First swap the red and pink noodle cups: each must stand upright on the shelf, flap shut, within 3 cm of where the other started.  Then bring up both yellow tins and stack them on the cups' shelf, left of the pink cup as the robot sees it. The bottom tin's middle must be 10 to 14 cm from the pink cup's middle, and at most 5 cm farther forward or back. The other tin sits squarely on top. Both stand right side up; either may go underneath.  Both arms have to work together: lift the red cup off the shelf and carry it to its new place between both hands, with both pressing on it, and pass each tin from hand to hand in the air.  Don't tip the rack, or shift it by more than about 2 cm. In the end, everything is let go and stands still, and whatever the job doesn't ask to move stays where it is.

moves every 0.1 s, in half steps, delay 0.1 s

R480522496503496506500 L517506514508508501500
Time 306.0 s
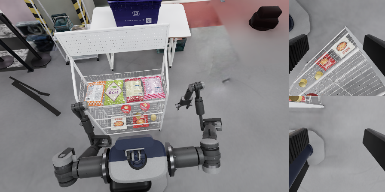C561 R582829396499600496599502511074e614797344 L382828358501600497421503562075e407806317

R457542492507490511500 L525514527514514499500
R434568479510484517492 L546522539520522498490
R418582473514482524492 L557528550526526499490
R411594465515482526488e530550405 L567532557530530499485e503536432
R409594463515482526494e601504420 L566534561532532499493e482540424
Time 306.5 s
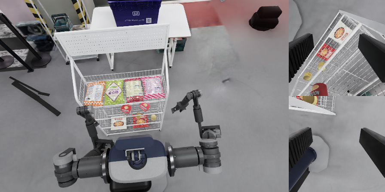C561 R564845394480598508595517526063e620803332 L397832372505598519437488577061e412810308

R414592459519478526492e678432452 L558538558532534501488
R418590461525478527494 L562538559532534499492
R423570468535480528493 L561536555532534499487e462532420
R409554467543484531500e603404499 L563534553534534500493e442530416
R424516474550484525500e569402535 L550532543534530501488
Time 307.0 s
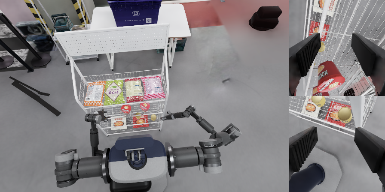C561 R538863388451581532582531549052e647790322 L416839391518586548463461584041e407818289

R424482480552484523500 L552530538536530500494
R427450511554482522500 L553530534536530500489e446514418
R455462507531490507500 L523524514518516502493e442506454
R455456509533498507500e416380690 L519524512518516504495
R433442541554492508500e410436648 L537514530530524501495
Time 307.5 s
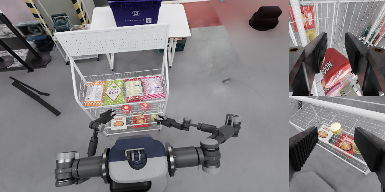C561 R526859388439560552575523562052e652776333 L431842401532568565481437575026e397821273

R406420571573482516500e415496588 L538522526528522501495
R404432569563480515500e429528543 L522520520520516502494
R426466551543486508500e448540513 L513514513514510501500e465498490
R500500500500500500500 L500500500500500500500
R500500500500500500500 L500500500500500500500
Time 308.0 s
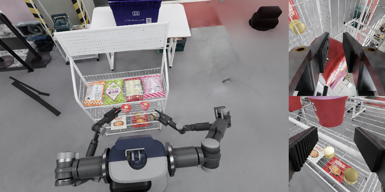C561 R517853395434544562571509570053e643773345 L438847403541560569490428568020e392822268

R488472537518498504500 L501494510506502501500
R495502512 L494504503
L490500503
L490500501
L490500501
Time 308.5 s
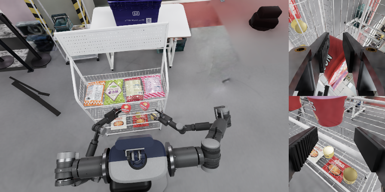C561 R518850399434539564571505570053e642774346 L440846404542558570490426567020e391822268

R479502512504498502500 L490500501
R459504524510496503500 L494500501
R449506529512494503500
R447508529510494503500
R455506528508496503500
R459502526
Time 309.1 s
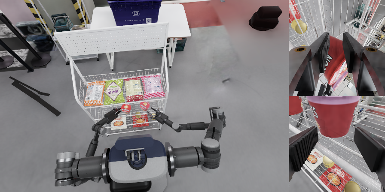C561 R506851406430531564568500574053e634779348 L440846404542558570490426567020e391822268

R461500526
R461498526502498500500
R447496531502494500500
R432498535500494500500
R422496538500494500500
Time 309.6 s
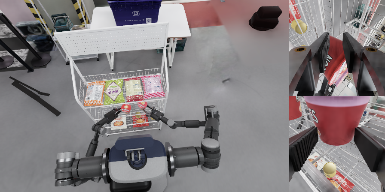C561 R494852413428531562565500576053e624782352 L440846404542558570490426567020e391822268

R414494539500492502500
R413494541502492502500
R416496540502494500500
R420496536500494500500
R426492533500494500500
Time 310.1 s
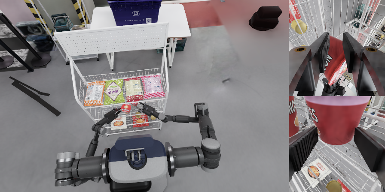C561 R474853423424531557560500580053e607783358 L440846404542558570490426567020e391822268

R443494526502496500500
R458494518502496502500e464512496
R477498510
R496500504
hold
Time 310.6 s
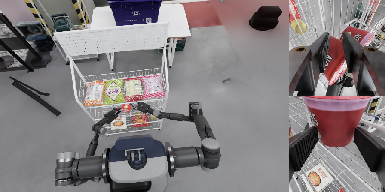C561 R465852428423530556558500581053e599782360 L440846404542558570490426567020e391822268

hold
R518494486 L493506505
R537486474500500498500 L487512511502500502500
R549482473508500477492e527416551 L483512510
R549474475518500460492 L487512507502500502500
R531468473525496450489 L491506505
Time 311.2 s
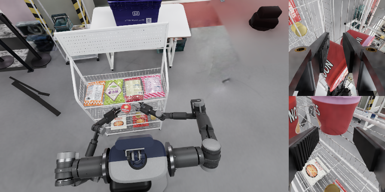C561 R475849422429539559558487580044e599771365 L437848406541557571491425566020e390821268

R515478467526494446495
R500480464526494444490
R494484461526498446493
R480486456525496448489e387464500
R476490457523496448494e395492487
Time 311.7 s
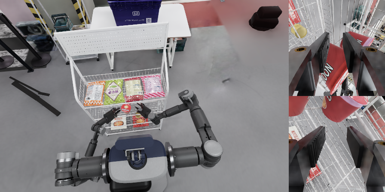C561 R478847413453555569537442572030e579750374 L437848406541557571491425566020e389821268

R468500459519498456492
R462506462518498464500
R467510470513498471495e441548470
R470510475508498481500e471560473
R489512487503502492500
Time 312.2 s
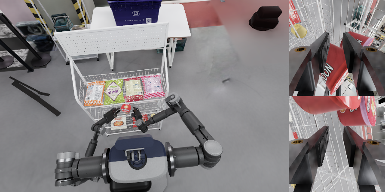C561 R472848406472557577514423562020e559753369 L437848406541557571491425566020e389821268

R495506493
hold
hold
hold
R484506500 L519506496
R468512499 L535512494
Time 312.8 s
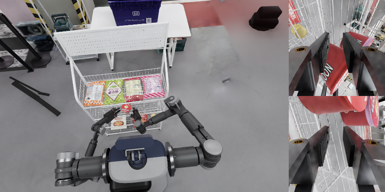C561 R471849406472557577513423562020e558758367 L436848407540557571492424565020e390821268

R466508499e498546482 L537510496
R470504499e508550483 L533504495
R486496495 L522486498
R492476497 L514474497e491498511
R494462501e518508504 L508464499e482498514
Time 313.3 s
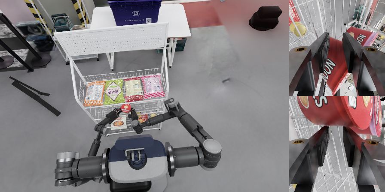C561 R466849405474558577513423562020e557764364 L442848406540558571491425565020e394822268

R496458502e526516503 L504462498
R498478500 L504474502
R496492500 L504492500
R496498498 L504498498
R496498498 L504498498
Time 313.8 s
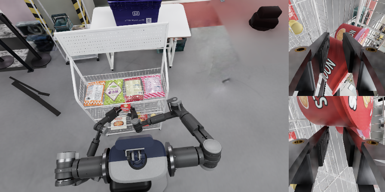C561 R466843406474558577513423562020e561764365 L442842407540557572492424565020e393821270

L506500499
L506500499
L504500498
L504500498
L504500498
L504500498
L504500498
L506500499
L506500499
R519492494 L525494494
R539486490 L547488489
R565488497 L575488492
R582490504e587512517 L593492499e541498514
R590496519e599512516 L601494514e535496534
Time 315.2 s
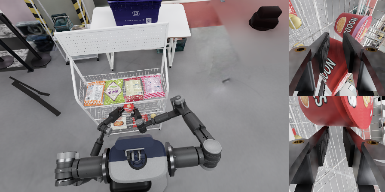C561 R478841405473557578512422562020e571763368 L454840406539557572491425565020e400821272

R593502530 L600498524
R595504532 L600502526
R595508532 L600504522e532490543
R592514524 L599510516e518490544
R590516519 L595516514
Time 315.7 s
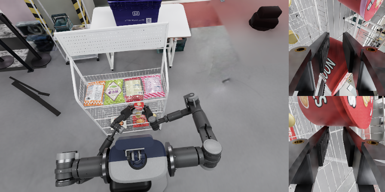C561 R502843411473558577513423562020e593762371 L478842412539557572492425565020e409819280

R569524513 L574524508
R547532509 L552528503e498494524
R522532502 L528530501e471498527
R506528501 L510528499
R502514498 L498516500
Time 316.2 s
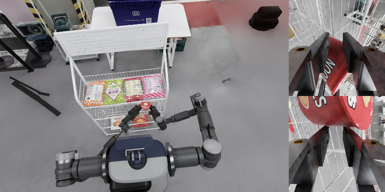C561 R512850413473557578513422562020e603762370 L489849414540557572491424565020e410818287

R504504498 L496506498e466498519
Re497490506 Le468498519
Re495490506
R496496500
hold
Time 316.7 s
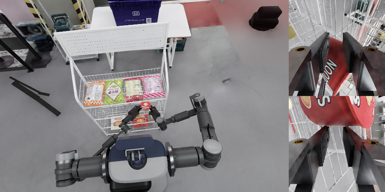C561 R512851412473557577513423562020e603762370 L489850414540557572492424565020e406818289

hold
hold
hold
hold
R520498500 L486496501
R538494498 L472494501
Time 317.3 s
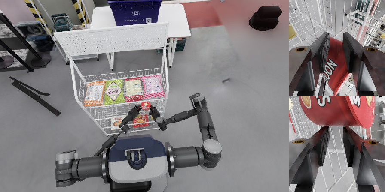C561 R512850412472557577513423562020e603761371 L489849413541557571491425565020e403818289

R536484524502504498500 L458496500
R531474549504506496500 L450494499502500500500e439500506
R513454566506508497500 L440492494506502501500e422500498
R503440571507508495500 L430492493508504501500
R470430555508506497500e464458518 L419492488508504499500
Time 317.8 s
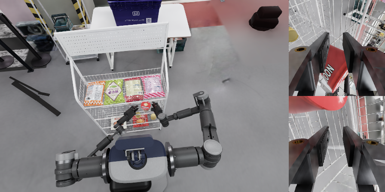C561 R518841423477555580514420559020e604755372 L477846412543554572492423563020e390818287

R446428537510506501500 L411494485508504499500
R421446506508502501500 L407498488508506499500
R411464485508500501500 L406498494508506499500
R407482466508498503500 L404502510508504501500e419480482
R408494456508496503500 L409504525508502501500e428476495
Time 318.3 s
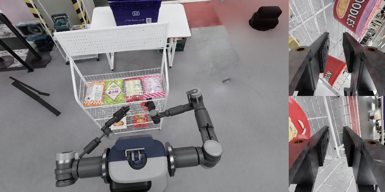C561 R500829425479548585516416552020e588754374 L456844410549547574494418557020e369815282

R409514465508498503500 L427504547506502499500
R408530476506498503500 L437512562504502500500
R422550500 L457506570
R437564522502498502500e460568462 L475506568
R463566530e483566466 L490502561
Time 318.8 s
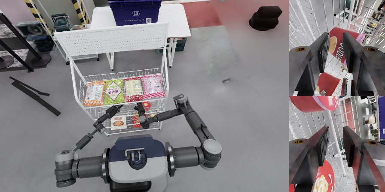C561 R478836424476542587518413547020e571764368 L442848424550545574493417555020e358809289

R485572529496500500500 L495502552
R494554523 L498502538
R500536520498500500500 L499502530
R501520508e509522491 L498500516
R502506502e509516493 L497498506
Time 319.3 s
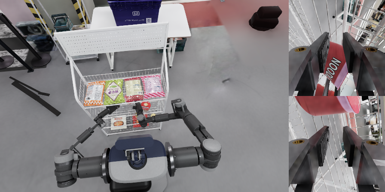C561 R475847430475543587518414548020e569773364 L442849433550544574493416554020e358806298

R502506498
hold
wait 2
R490506501 L512506499
R478512504 L526510497
R476510502 L531508495
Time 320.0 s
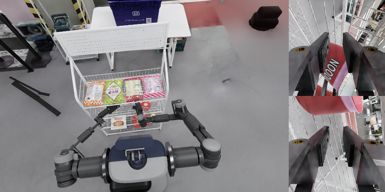C561 R474849431476544587518414548020e568775362 L444848433550544575494416553020e360806299

R476504500e488520483 L528506497
R480496500e495520485 L520496498
R488494499 L516488498
R494482499 L508480497
R496472500 L504472498
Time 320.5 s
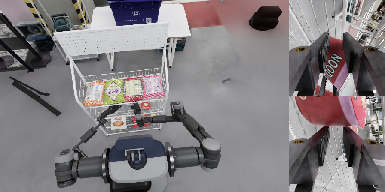C561 R471849431477544587518414549020e565778359 L447848433549545575494416554020e364808299

R496480500 L504480500
R496492502e508508497 L504492500
Re507510495
L504498498
L504500498
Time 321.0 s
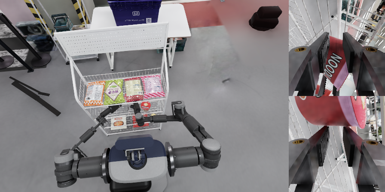C561 R471846432477544587518414548020e566778360 L447845434549544575494416554020e363808298

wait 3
L504500498
hold
L504500498
R496498498 L504500498
R496498498
R494498479 L500500478
R490498459 L494500459
R484500438 L490502439
R484500424e497536474 L486502424
R480500418e495542467 L486504418
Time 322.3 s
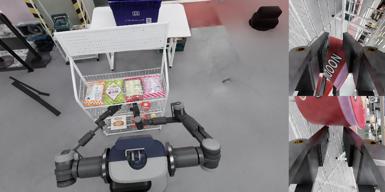C561 R470845421477543587517414547020e565781357 L445844423549544575494416553020e360810289

R483506416 L487506416
R485512430 L487514430
R485518446 L489522447
R491522471e501534470 L495524471
R495524487e507534473 L499528488
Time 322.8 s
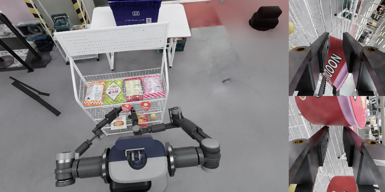C561 R466848406477544587517414548020e563788351 L442847408549544575493416554020e357812275

R505518494 L498516498
R506508497 L494504499
R504502498
Re507508495
Re505508494
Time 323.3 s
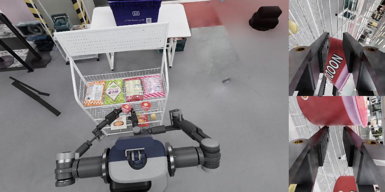C561 R467850405476544587517414548020e564791348 L442849407550544575493416554020e357812273

hold
hold
hold
R520496498 L478496500502502502500
R543492494 L458492500
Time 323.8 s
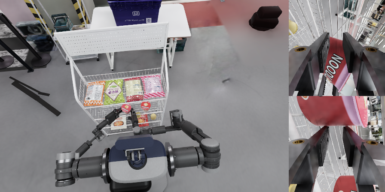C561 R467849404475544586518415549020e565793346 L442849406550544574494416554020e356811271

R549488475495514512500 L456486473514508516500
R543484456492528523500e506540458 L469476447527514527500
R535490435489536529507e489554434 L480490420533518534505
R540502424484544535507 L485498410536520538505
R540522428484544537512 L493516411534522538508
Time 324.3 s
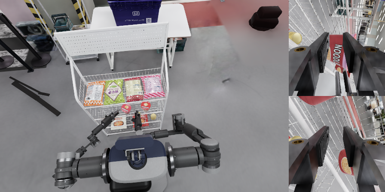C561 R480846393490546588548425545024e568800338 L435843393551536578522407528022e350808258

R543540438484542535509 L499528415534522538506
R548566459485542533515 L505542428534520538509
R553586473485544533512 L511552437536520538507
R560600486483544532518e513534435 L515552451535520536512
R563606494483544532513e518530442 L520554460535520536510
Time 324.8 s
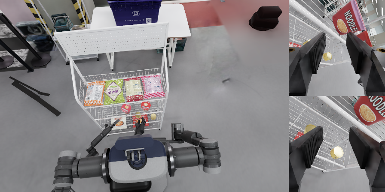C561 R492862384507557582585453525043e566809323 L437852376557527578558420486034e358808238

R570612505485546531518 L525554470537520536515
R564606519487544531512 L526552479537520536511
R563602535485540529515 L530556481537520536515
R563600549485540527510 L530556483537520536511
R556586564489536525511 L532556485535520536516
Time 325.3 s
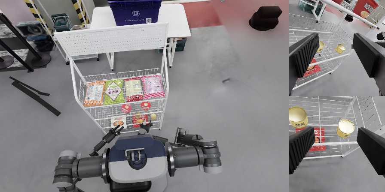C561 R507890391518571568598483492064e570813317 L445866368564521574574457448055e372813234

R553580572492532523507 L531554487537520536511
R547566569492528519507 L527548489533518532513
R540554560492524515505 L523540490525514527508
R527538547495518512505 L517528494518510518508
R521526534497512508500 L511520495513508511505
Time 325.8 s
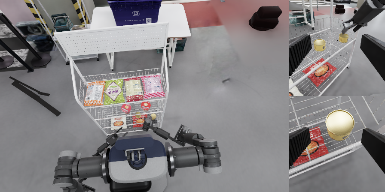C561 R518907407520579558595498470071e569811321 L452878365570519569571495429070e381816238

R512512519498506504500 L504510498507504507500
R506502505
hold
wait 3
R505516511
R510534521
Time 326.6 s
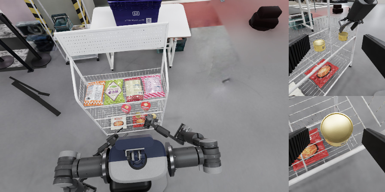C561 R520910409519580556595500468072e568809324 L452879365571519568569500428072e382817239

R512538523
R510534523
R508530523
R506524521
R503510510500500500496
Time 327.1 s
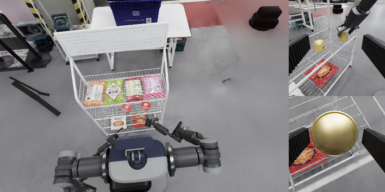C561 R522919415519580556595500467072e563806328 L452879365571519568569500428072e382817239

R500498500
R498496498500500500483
R496496496500500500485
R497486488500500500491
R494476481500500500494
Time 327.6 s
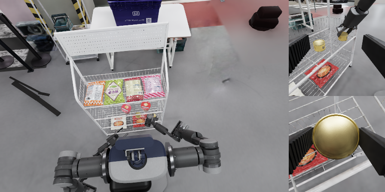C561 R521917415519580557594500467061e562806328 L452879365571519568569500428072e382817239

R494478481502500500494
R496482483500500500494
R497490490500500500504
hold
hold
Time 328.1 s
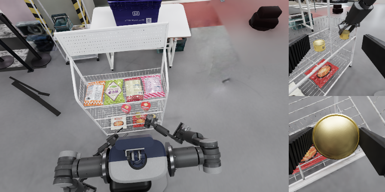C561 R520913412519580557594500467061e567809325 L452879365571519568569500428072e382817239

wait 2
R483492490500492500500
R464482478500482500500
R447470466500472500500
R436464459500466500500
R425458452500462500500
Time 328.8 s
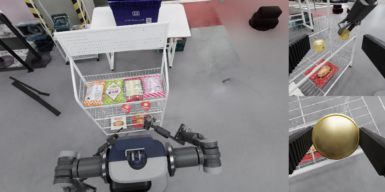C561 R509907406508580560599500486061e571811323 L452879365571519568569500428072e382817239

R417452449500458500500
R411450447502456502500
R413450447502456502500
R415450447500456500500
R413448449500456500500
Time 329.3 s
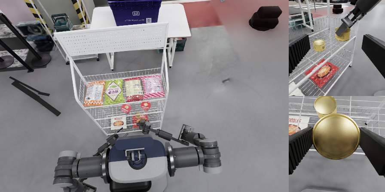C561 R486894391484580557596500527061e577812323 L452879365571519568569500428072e382817239

R413448451502456500500
R415448451502458502500
R426454458502464502500
R437460467502470500500
R452470475500478500500
